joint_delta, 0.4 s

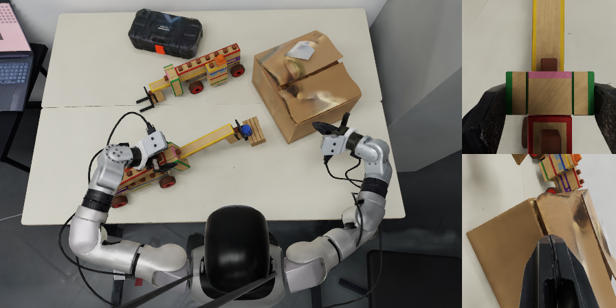R joints -53 -65 31 54 25 -53 58, 384 -237 177, 60 70 -39, 63 -10 77, 0. L joints -68 91 -52 -1 -58 27 -61, 308 177 172, 27 -67 -69, -93 -37 0, 63. Camera 14 3 1034, 32 0 -95, -2 -100 -1

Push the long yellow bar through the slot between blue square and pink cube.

L470447465482560588537460
